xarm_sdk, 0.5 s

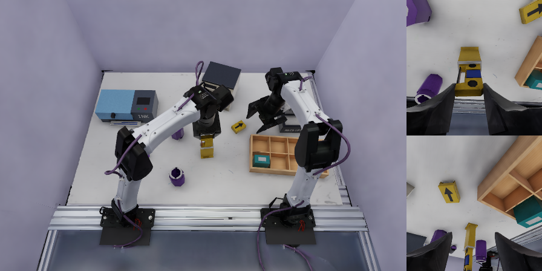R 343 -192 133, 1 15 -99, -89 -46 -7, 73. L 273 4 165, 28 1 -96, 11 -99 2, 45. Camera -150 10 957, 47 1 -88, 0 -100 -1
right.set_servo_cartesian([342.8, -191.6, 133.1, -175.8, 7.3, -62.3])
right.set_gripper_position(718)
left.set_servo_cartesian([273.4, 4.2, 164.6, 178.7, -16.2, 6.8])
left.set_gripper_position(447)

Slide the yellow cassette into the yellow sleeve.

right.set_servo_cartesian([342.8, -191.6, 132.8, -175.8, 7.3, -62.3])
right.set_gripper_position(717)
left.set_servo_cartesian([274.7, 1.4, 141.3, 179.8, -15.0, 5.8])
left.set_gripper_position(0)
